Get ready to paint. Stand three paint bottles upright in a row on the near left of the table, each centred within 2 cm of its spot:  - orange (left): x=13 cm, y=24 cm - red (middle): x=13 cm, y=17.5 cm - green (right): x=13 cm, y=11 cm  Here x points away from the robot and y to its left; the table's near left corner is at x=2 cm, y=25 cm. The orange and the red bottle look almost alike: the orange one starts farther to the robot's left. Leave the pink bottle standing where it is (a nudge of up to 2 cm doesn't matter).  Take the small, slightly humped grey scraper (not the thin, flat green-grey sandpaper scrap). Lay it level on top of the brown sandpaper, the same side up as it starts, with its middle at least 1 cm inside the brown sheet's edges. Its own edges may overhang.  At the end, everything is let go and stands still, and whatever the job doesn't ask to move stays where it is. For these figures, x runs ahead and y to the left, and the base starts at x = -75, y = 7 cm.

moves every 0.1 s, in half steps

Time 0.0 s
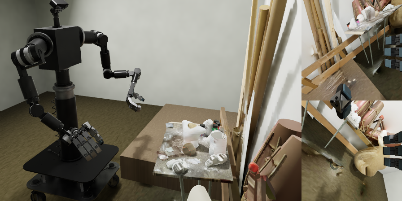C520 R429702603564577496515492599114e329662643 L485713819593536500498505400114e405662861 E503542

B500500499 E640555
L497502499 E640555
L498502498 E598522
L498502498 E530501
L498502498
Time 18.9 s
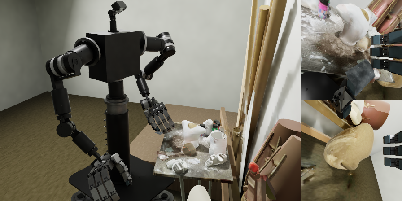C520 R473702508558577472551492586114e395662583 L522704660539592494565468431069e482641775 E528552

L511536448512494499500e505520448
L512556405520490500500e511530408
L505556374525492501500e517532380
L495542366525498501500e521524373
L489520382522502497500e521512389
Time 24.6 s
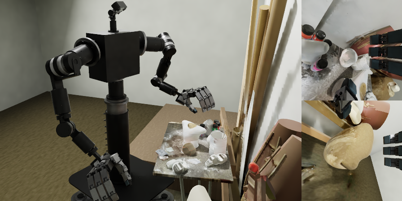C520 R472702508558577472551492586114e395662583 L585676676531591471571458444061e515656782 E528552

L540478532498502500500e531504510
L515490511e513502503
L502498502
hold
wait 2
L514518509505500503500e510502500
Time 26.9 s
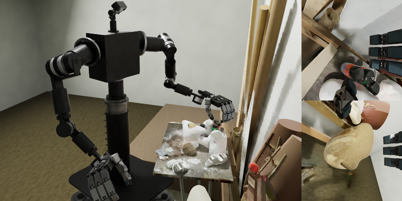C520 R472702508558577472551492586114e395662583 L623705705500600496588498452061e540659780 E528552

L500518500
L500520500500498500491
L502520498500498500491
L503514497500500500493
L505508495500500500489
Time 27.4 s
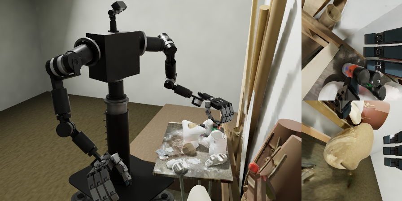C520 R473702508558577472551492586114e395662583 L623709705500600496588498453040e540659778 E528552

L503504497500500500491
L500502498500500500488
hold
hold
hold
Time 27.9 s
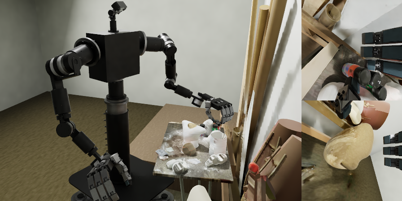C520 R472702508558577472551492586114e395662583 L624710705500600496588498453029e541659778 E528552

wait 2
L500488502
L501476504
L501472506
L499472506
L499472504
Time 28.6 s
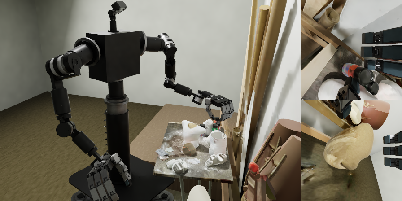C520 R472702508558577472551492586114e395662583 L623703705500600496588498453029e540659780 E528552

L501474504
L501486504
hold
hold
hold
L490474508495506495500e497496513
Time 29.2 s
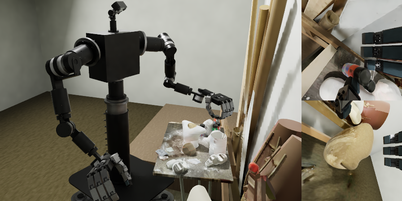C520 R472702508558577472551492585114e395662583 L623700706500600496588497452029e539658783 E528552

L463416529488520484500e490484545
L436374543484534475500e485472571
L438398536487530478500e489474560
L469456517496514491500e494488528
L493492506
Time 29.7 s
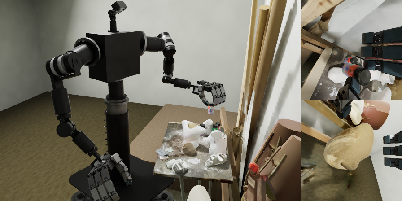C520 R473702508558577472551492586114e395662583 L612679713512598485576481437029e536653794 E528552

L500500500
hold
hold
L444544506507512503500e483494514
L313624526519542512500e451472546
L207658556524562523500e429452569
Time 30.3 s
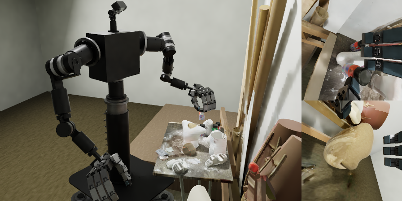C520 R472702508558577472551492585114e395662583 L588695716506600492562490422029e532651798 E528552

L310590547514538517500e454468543
L381540537505522511500e473478527
L440518517501512504500e488488513
L473506506501506504500
hold
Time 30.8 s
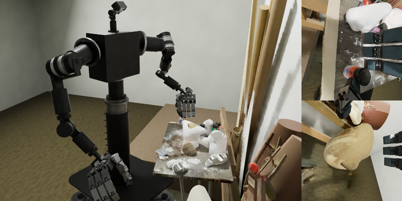C520 R473702508558577472551492586114e395662583 L564705723498600497550498413029e525645805 E528552

hold
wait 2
L505508505
L508516508
L510516508
L505512503
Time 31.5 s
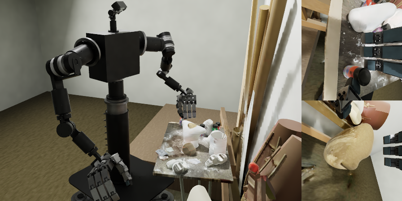C520 R473702508558577472551492586114e395662583 L565708724498600497550498413029e526646805 E528552

L502510500
L500504500500500500515
L498502502500500500515
L499498504500500500522
L497494507500500500517
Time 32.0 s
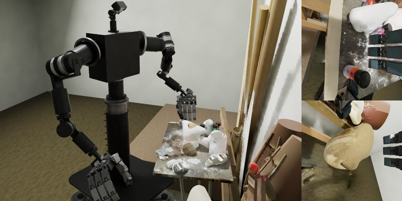C520 R473702508558577472551492586114e395662583 L566709725498600497550498413056e527646804 E528552

L499484504500500500505
L500476500
L500472500
L500472500
L500474500e488500501
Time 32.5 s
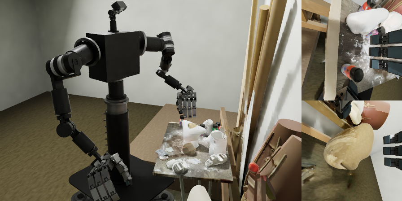C520 R473702508558577472551492586114e395662583 L566702725498600496550498413061e525644807 E528552

L500484500e490504494
hold
hold
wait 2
L515498486498504498500e521508493
L554490456491510496500e569524477
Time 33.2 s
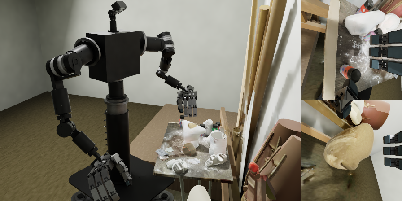C520 R473702508558577472551492586114e395662583 L568700723498600495548496412061e528645804 E528552

L602474421486516491500e623534453
L638452401482518483500e658526435
L653432404484516481500e665508430
L637428423490514482500e642490437
L592446453495508487500e594484459
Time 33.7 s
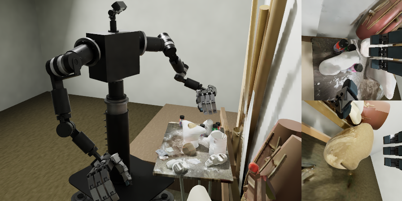C520 R472702508558577472551492585114e395662583 L601686702510598483534480408061e562649790 E528552

L539476481497502495500e537492484
L507494496
hold
hold
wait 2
L526520488506494499500e513500487
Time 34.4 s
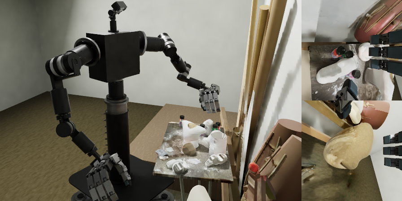C520 R472702508558577472552492585114e395662583 L604685700511598483534480408061e568648787 E528552

L583564467518482498500e543496455
L624594460530474497500e565490434
L605574475526478496500e556488445
L549528489512490497500e525494474
L510504498
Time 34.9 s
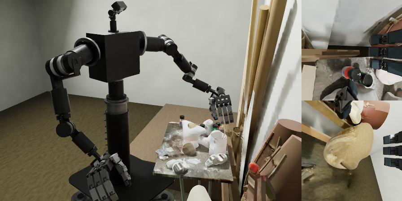C520 R472702508558577472552492585114e395662583 L624701694514599501548494412061e577646777 E528552

hold
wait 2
L498512502
L497524505
L497528507
L499524506
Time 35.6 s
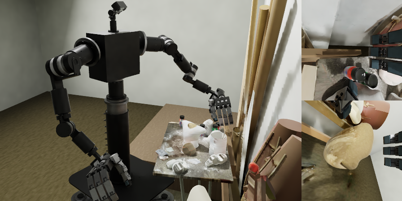C520 R472702508558577472551492585114e395662583 L624705695515599501548494412061e577647776 E528552

L498520500500500500491
L499518496500500500491
L500514492500500500493
L500508490500500500489
L501504494500500500491
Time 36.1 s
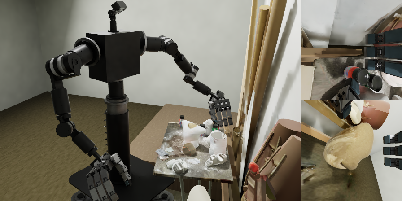C520 R472702508558577472551492585114e395662583 L624708694515599501548494412035e578647772 E528552

L500502498500500500488
hold
hold
hold
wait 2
L500488502
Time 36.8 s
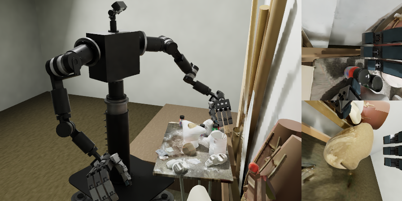C520 R472702508558577472551492585114e395662583 L624708694515599502548494412029e577647772 E528552

L503476503
L503472505
L503472505
L501474504
L500484502
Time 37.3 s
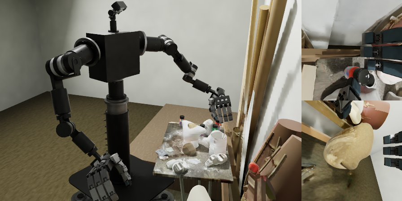C520 R472702508558577472551492585114e395662583 L624702694514599501547494412029e577646777 E528552

L501484504
L501476504
L503472503
L501474506
L501472506
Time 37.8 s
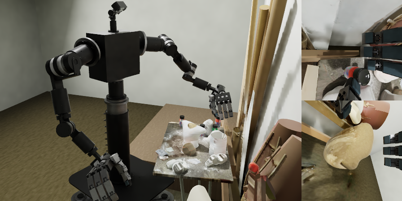C520 R472702508558577472551492585114e395662583 L624695695514599501547494412029e576645781 E528552

L500484502
L500496500
hold
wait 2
L498492509
L493482516
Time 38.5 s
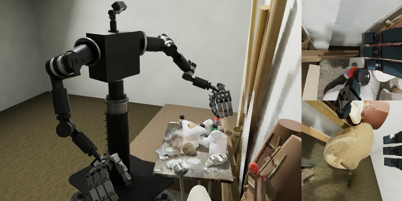C520 R472702508558577472552492585114e395662583 L624693696514599501547494412029e576645783 E528552

L492480518500498500500
L492482518500496500500
L493486514
L487490515
L483488516500496500500
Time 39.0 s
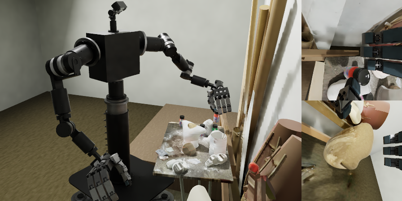C520 R472702508558577472551492585114e395662583 L621688700515599502549494413029e572644789 E528552

L481488516
L481488516
L479488517500496500500
L479488517
L479488517
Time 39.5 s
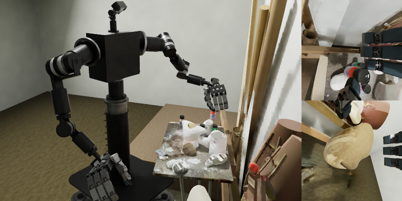C520 R472702508558577472551492585114e395662583 L616684704515599502551494414029e565645795 E528552

L488492511
L485500507500496500500
L477502507
L471502508
L473500508500496500500
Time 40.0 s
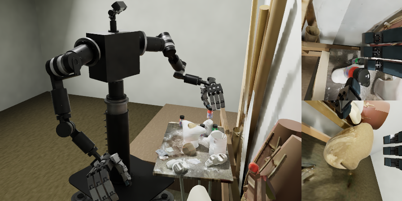C520 R472702508558577472551492585114e395662583 L611684706514599502553494416029e559646798 E528552

L474500510
L472502510
L471502508500496500500
L481502506
L482506504
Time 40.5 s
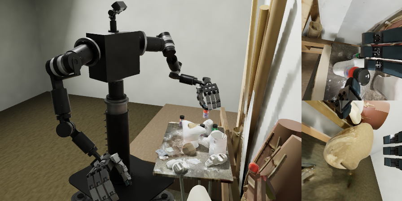C520 R472702508558577472551492585114e395662583 L604684708514599502556494417029e550647801 E528552

L476508503
L472508504500496500500
L472508504
L472508502
L472510502500496500500
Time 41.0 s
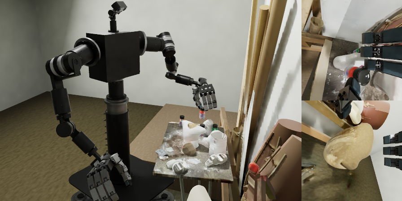C520 R472702508558577472551492585114e395662583 L597686709514599502558494419029e543647802 E528552

L472510504
L482506504e483492514
L482508502500498500500e485492514
L475510499
L471512500500496502500
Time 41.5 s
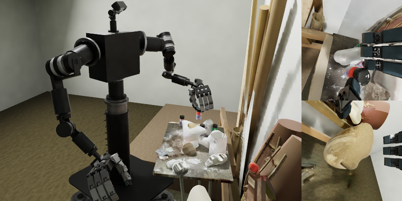C520 R472702508558577472551492585114e395662583 L591688709514599503559494420029e536647804 E528552

L474512502
L474512502
L473512500500496500500
L473512500
L482508502
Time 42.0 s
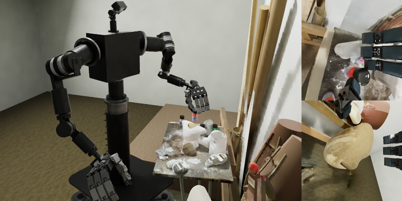C520 R472702508558577472551492585114e395662583 L585691709514599503562494421029e528647804 E528552

L482508500500498500500
L477512499
L473514500500496500500
L473514500
L473514500500496502500
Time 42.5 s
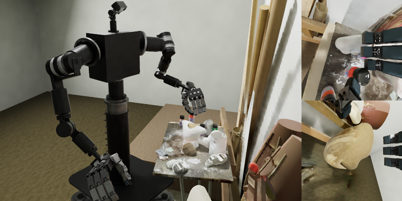C520 R472702508558577472551492585114e395662583 L579694709514599504564494423029e521646803 E528552

L476514501
L476514501
L482510500500498500500
L482510500
L477512499500496500500
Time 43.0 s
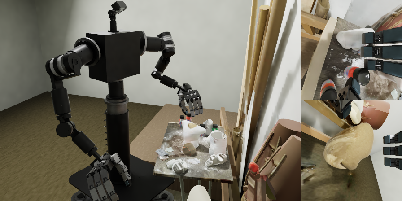C520 R472702508558577472551492585114e395662583 L574697709514599504565494425029e515646802 E528552

L475514499
L475514499
L477512499500498500500
L482512500
L484510500500496500500
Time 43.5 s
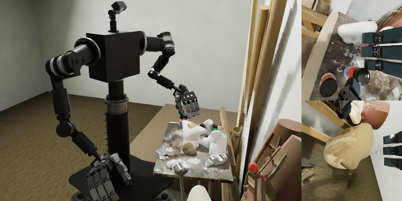C520 R472702508558577472551492585114e395662583 L568700709514599504567494426029e508645800 E528552

L484508500
L484508500
L490506500
L492506500
L490506500500498500500
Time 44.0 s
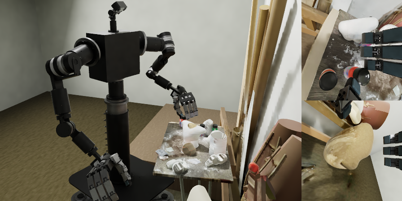C520 R472702508558577472551492585114e395662583 L565702708514599504568493427029e505644799 E528552

L490506500
L492506500
L492506500
L492504500
L494504499
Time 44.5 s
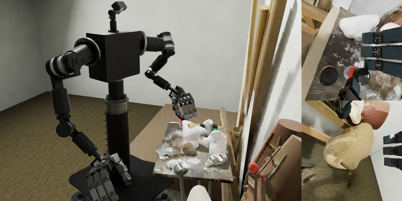C520 R472702508558577472551492585114e395662583 L563703708514599504568494427029e502644798 E528552

L494504499500498500500
L494504501
L496504501
L496502499
L496502499
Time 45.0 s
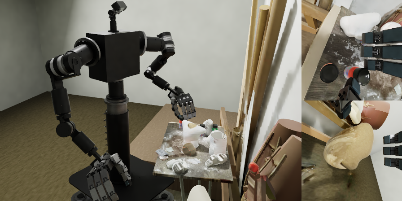C520 R472702508558577472551492585114e395662583 L562704708514599505569494428029e501643797 E528552

L496502501
L496502501
L496502499
L496502499
L494504501
